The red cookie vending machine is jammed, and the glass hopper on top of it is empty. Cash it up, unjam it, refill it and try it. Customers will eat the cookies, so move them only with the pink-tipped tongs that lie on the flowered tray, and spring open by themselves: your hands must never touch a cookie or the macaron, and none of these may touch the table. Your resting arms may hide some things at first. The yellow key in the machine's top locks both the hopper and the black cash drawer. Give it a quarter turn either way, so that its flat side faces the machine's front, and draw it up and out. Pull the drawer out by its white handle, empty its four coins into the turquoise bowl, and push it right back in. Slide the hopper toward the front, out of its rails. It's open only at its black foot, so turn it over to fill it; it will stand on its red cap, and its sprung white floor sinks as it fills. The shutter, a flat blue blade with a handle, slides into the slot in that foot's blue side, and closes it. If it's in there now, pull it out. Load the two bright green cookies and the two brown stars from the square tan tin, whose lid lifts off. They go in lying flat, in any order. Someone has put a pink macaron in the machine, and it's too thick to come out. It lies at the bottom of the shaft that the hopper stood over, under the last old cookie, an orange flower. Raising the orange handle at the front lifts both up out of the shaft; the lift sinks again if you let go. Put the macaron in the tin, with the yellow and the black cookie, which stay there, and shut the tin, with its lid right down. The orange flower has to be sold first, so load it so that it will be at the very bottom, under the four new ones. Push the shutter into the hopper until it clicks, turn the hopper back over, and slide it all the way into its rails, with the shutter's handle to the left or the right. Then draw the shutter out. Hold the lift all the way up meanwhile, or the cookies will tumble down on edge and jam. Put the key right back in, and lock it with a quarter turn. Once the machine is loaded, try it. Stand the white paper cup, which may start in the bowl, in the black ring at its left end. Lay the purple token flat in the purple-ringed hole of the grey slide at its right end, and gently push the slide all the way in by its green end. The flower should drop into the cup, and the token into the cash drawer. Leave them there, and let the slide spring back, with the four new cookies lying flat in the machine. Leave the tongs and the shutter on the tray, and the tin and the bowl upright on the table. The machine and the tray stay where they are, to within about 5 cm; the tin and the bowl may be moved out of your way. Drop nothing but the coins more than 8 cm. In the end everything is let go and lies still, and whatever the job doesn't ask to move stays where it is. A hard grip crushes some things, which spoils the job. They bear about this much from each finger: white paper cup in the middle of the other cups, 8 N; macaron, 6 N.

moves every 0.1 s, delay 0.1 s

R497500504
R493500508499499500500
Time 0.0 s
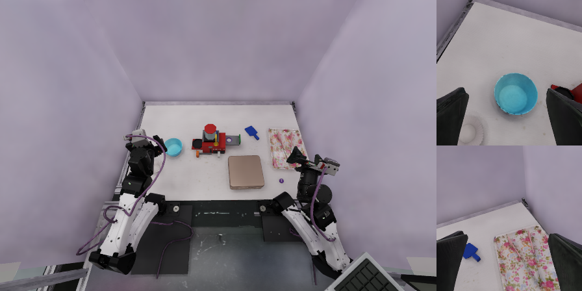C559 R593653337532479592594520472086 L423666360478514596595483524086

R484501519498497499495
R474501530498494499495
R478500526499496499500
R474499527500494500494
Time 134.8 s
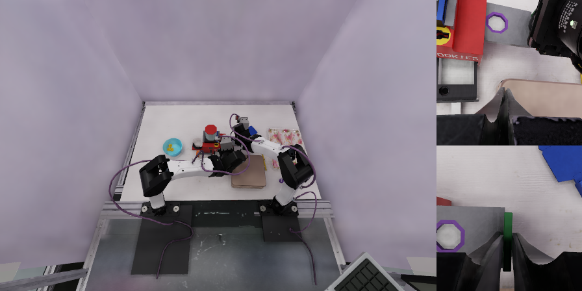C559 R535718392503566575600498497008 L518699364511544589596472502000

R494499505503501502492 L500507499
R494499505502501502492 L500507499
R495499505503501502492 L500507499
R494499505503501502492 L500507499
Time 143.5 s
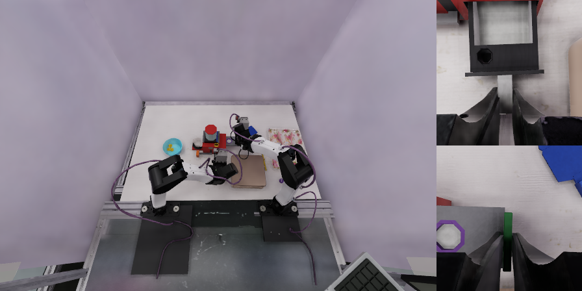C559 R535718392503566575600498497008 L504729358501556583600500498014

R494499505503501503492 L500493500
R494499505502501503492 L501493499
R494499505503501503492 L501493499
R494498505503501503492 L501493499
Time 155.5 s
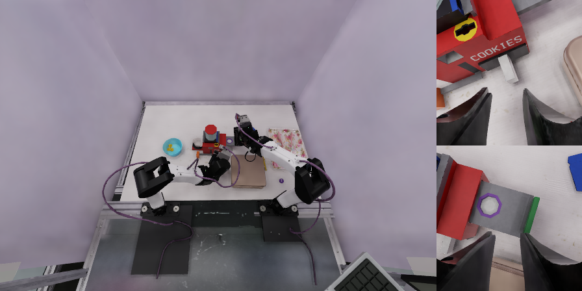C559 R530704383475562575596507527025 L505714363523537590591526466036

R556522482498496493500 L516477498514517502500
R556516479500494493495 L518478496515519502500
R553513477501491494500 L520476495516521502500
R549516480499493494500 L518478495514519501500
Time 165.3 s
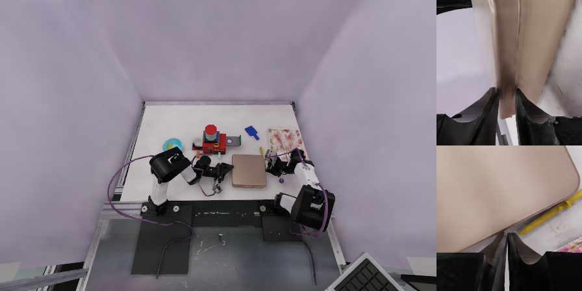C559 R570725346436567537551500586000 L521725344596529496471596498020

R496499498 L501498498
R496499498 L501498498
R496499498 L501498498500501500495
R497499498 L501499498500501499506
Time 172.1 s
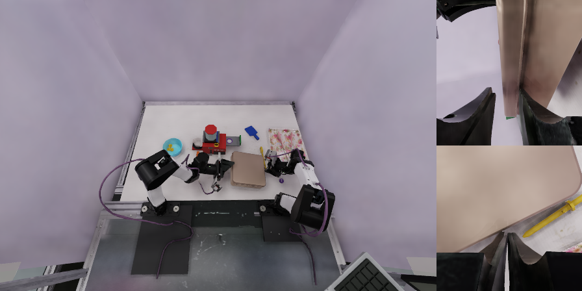C559 R569725345434566537550502586000 L520714343597525496475597500028

R502500502 L502511501497499505500
R502500502 L502508501498499504500
R502500502 L502505501
R501500501 L502503501
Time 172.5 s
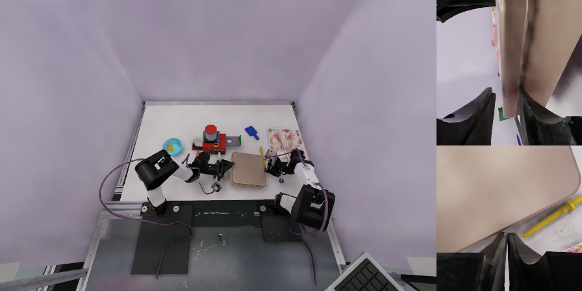C559 R569725345434566537550502586000 L520716343596528495472596497028

R501500501 L502502501
R501500501 L502501501
L502500501
L502499501
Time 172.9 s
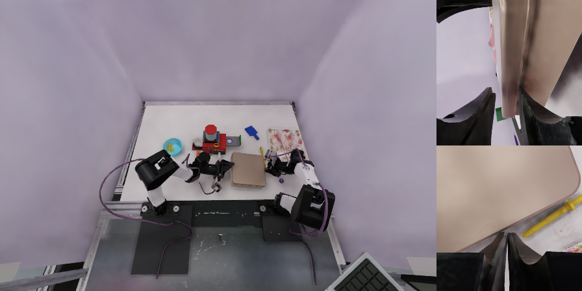C559 R569725345434566537550502586000 L520716343596529495471596497028

L502499501
L502499501
L502499501
L502499501
L502498501
L502498501
L501497501
L500497501
L500497501
L500496501
L499495501
L499495501
L498494501
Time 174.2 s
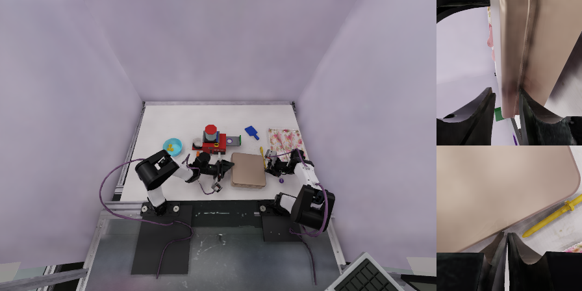C559 R569725345434566537550502586000 L520717343595530495470595497028

L498494501
L498494501
L498495501
L498496501
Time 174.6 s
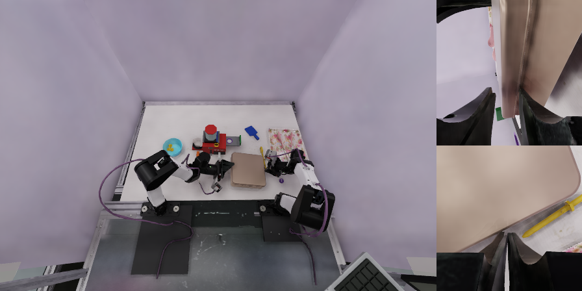C559 R569725345434566537550502586000 L520716343595530496470595497028

L498497501
L498497501
L498497501
L498498501
L498500501
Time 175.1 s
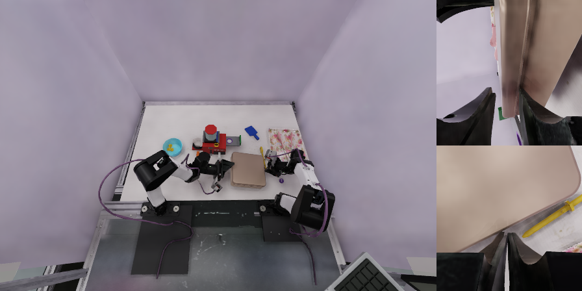C559 R569725345434566537550502586000 L520715343596529496471596498028

L498502501
L498502501
L498502501
L498503501
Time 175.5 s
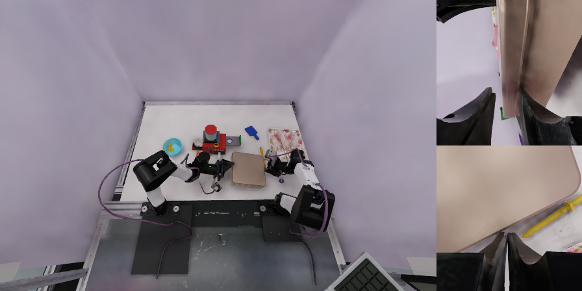C559 R569725345434566537550502586000 L520715343596528495472596498028

L498503501
L498503501
L498503501
L498503501
L498501501
L499499501
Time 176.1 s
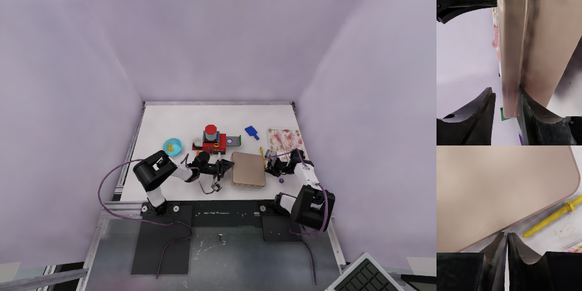C559 R568725345434566537550502586000 L520714343596528495472596498028

L499497501
L499496500
L500495500
L500495501
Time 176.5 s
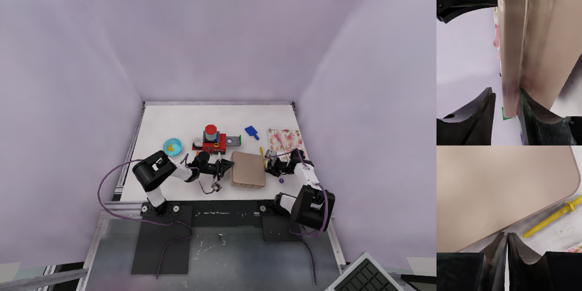C559 R568725345434566537550502586000 L520713343596527495473596499028

hold
R503501501 L499504501498499503500
R503501501 L497509500497498504500
R503501501 L497511500497498504500
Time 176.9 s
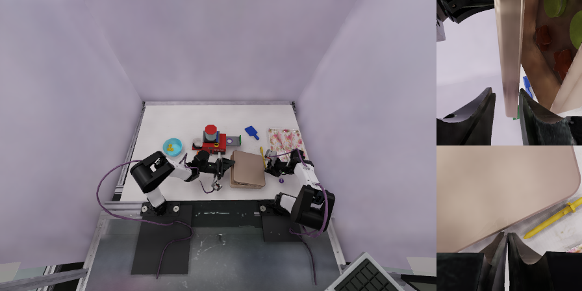C559 R568725345434565536550503587000 L521710343597525494475597501028

R502501501 L497511501496498504500
R502501501 L497511501496498504500
R502501501 L497511501496498504500
R502501501 L497510501497498504500
R502501501 L498508501497498503500
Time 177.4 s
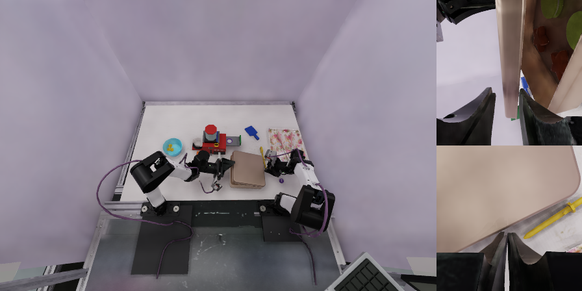C559 R568725345434565536550503587000 L520711343596526494473596500028

R502501501 L498506502498498502500
R502501501 L499503502
R502501501 L499502502
R502501501
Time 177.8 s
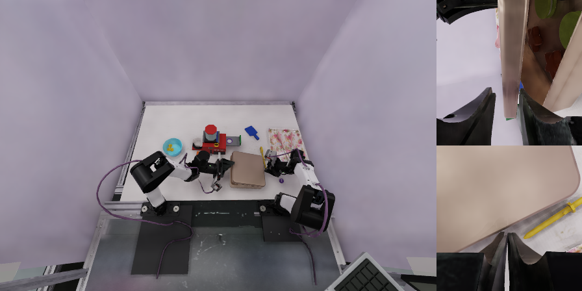C559 R568725345434565536550503587000 L520712343596528495472596499028

R502501501
R502501501
R502500501
R502500501
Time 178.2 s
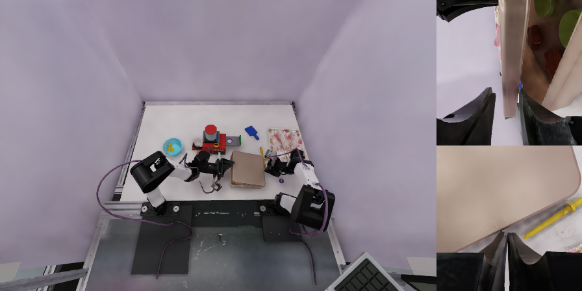C559 R568725345434566536550503586000 L520712343596528495472596498028

hold
hold
L502501500
L504501500
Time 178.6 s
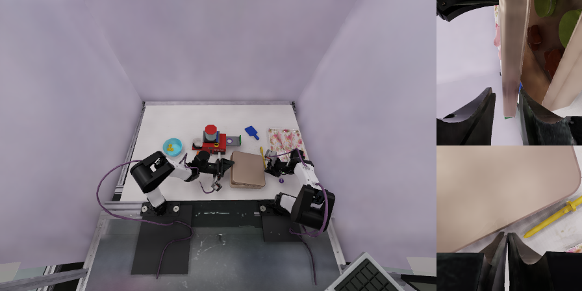C559 R568725345434566536550503586000 L520712343596528495472596498028

L506502500
L509502500
L511502500
L512499500
L512498500
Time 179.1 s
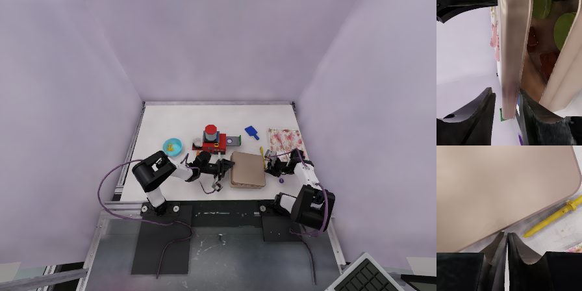C559 R568725345434566536550503586000 L521714343595530495470595496028

L512497500
L510496501502501498500
L508495501502501498500
L506494501502501498500
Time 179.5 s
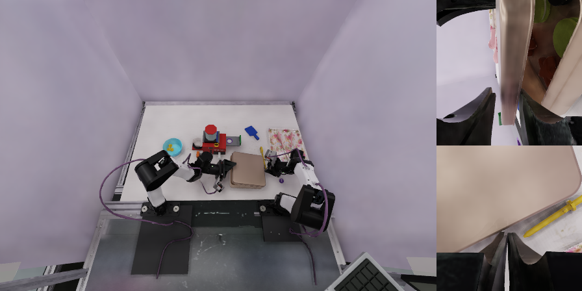C559 R568725345434566536550503586000 L523715343595530495470595496028

L506495501502500498500
L505495501502500498490
L505495500502501498490
L505495500502501498492
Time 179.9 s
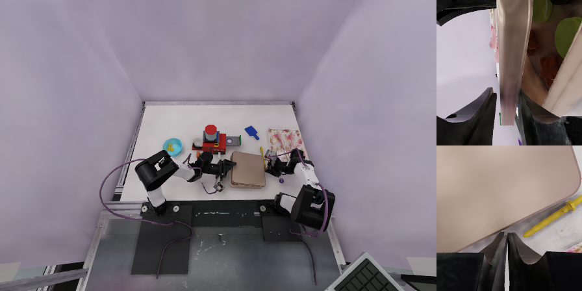C559 R569725345435566536550502586000 L523715343595530495470595497019

L504496500
L502498499
hold
L500500500500500500492
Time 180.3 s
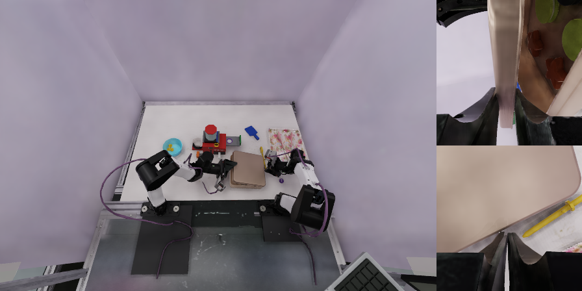C559 R569725345435566536550502586000 L524713343596528495472596498018

L499501500500500500492
L499501500500500500493
L499502499500500501493
L499502499500500501493
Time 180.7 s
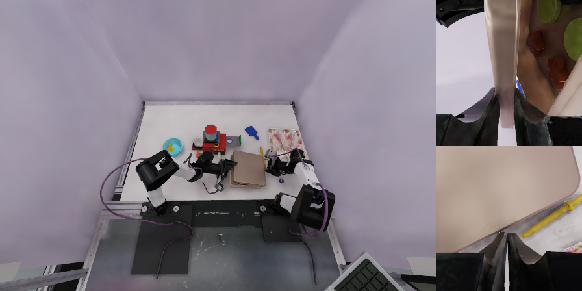C559 R569725345435566537550502586000 L524713343596528495472596498017

L499502500500500501484
L499502499
L499502500
L499502500
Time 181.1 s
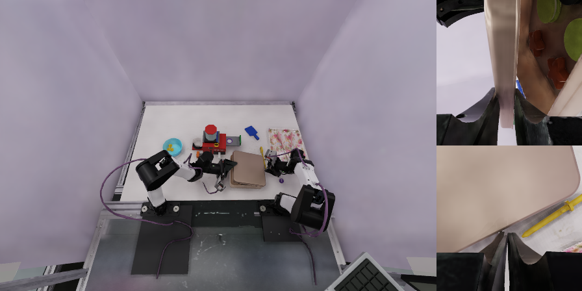C559 R569725345435566537550502586000 L524713343596528495472596499017

L499502499
L499502499
hold
L499502499
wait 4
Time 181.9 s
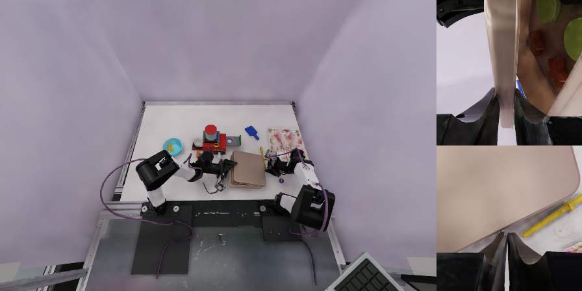C559 R569725345435566537550502586000 L524713343596528495472596499017

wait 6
R501497496 L499498499
R502493492499499501500 L498494499
R505488490 L498490499
R507482490 L498486500
R509478494 L499482501
R508477494 L500478502500500498490
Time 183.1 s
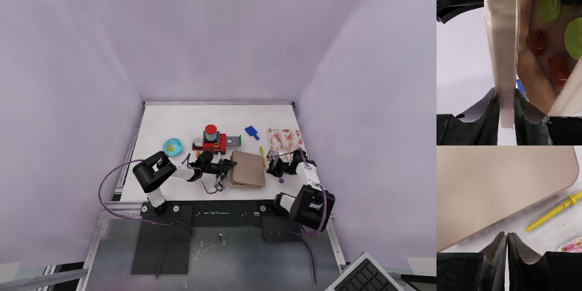C559 R571722344434566536551503586000 L523712342595530495470595498017

R506481494 L501473503500499495490
R504486494 L502470504501499493490
R503489495 L503467505502498491490
R502492496500499500500 L503467505502499491490
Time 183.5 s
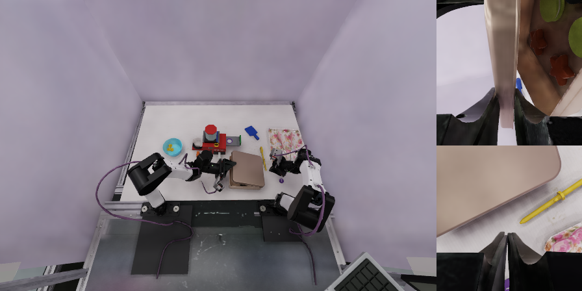C559 R573718343434566536550502587000 L523709342595530495469595496017

R502493497 L503468506503498491490
R501495498 L503469505503498491490
R501495499 L502470505503498491490
R501495500 L502469505503498490490
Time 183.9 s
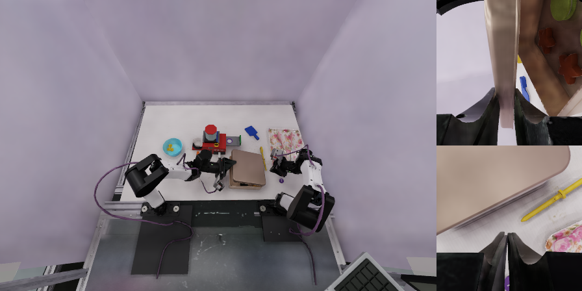C559 R573717343434566536549502587000 L523706342596528496472596495017

R501495501 L502472505503499491490
R501496501 L502473505504499491490
R500498500 L502474504504499491490
L502474504504499491490
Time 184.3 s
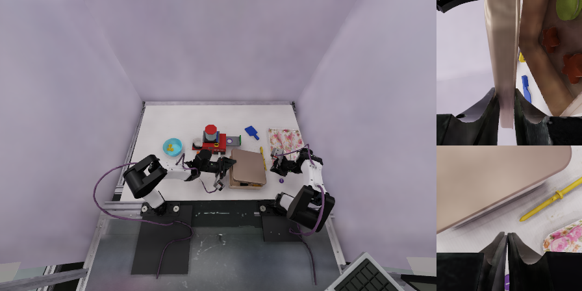C559 R573716343434566536549502587000 L522705342596527497473596493017

L502474504505499491490
L502475504505499492490
L502476504505499492490
L502477504505500492490
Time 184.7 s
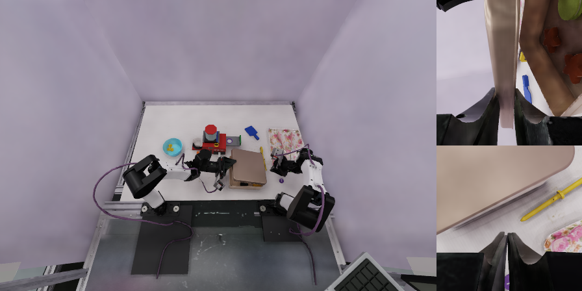C559 R573716343434566536549502587000 L522704342596526497474596493017

L502479504505500493490
L502484503504500494490
L501489502502500496490
L501493502501500497490
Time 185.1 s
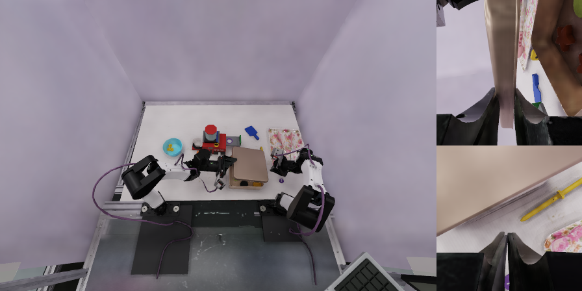C559 R573716343434566536549502587000 L523700343598521498479598497017

L500497501
hold
hold
L500502499
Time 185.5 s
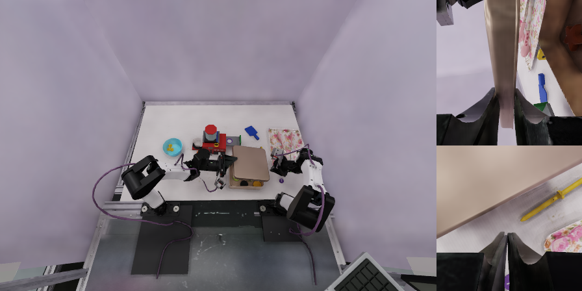C559 R573716343434566536549502587000 L523698343598519499481598497017

L500502499
L500502499
L500502499
L500502500
L500502500
L500502500
L500502500
L496498499500497499490
L493494497501495498490
L484483493501488494490
L477472493503481491490
